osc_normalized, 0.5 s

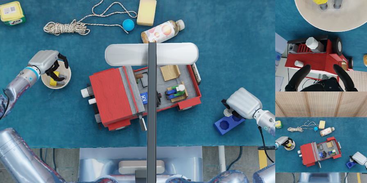R 293 -330 100, -29 36 -88, 73 69 4, 13, tips -28 100 106, -50 111 130, -53 87 95, -55 85 65, -70 83 53. L 424 286 140, -26 -71 -65, 96 -22 -15, 40, tips 23 97 120, 45 126 140, 38 76 82, 48 75 63, 62 70 51. Camera 49 14 1346, 25 0 -97, 0 -100 0

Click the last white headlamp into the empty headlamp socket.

[0.128, 0.383, 0.196, 0.294, 0.143, -0.185, 1.00, 0.000, 0.000, 0.000, 0.000, 0.000, 0.000, 0.000, 0.000, 0.000, 0.000, 0.000, 0.000, 0.000, 0.000, 0.000, -0.022, -0.386, 0.234, -0.249, -0.041, 0.092, -0.06, 0.003, -0.005, 0.008, 0.001, 0.015, 0.003, 0.000, 0.000, 0.000, 0.000, 0.000, 0.000, 0.000, 0.000, 0.000]
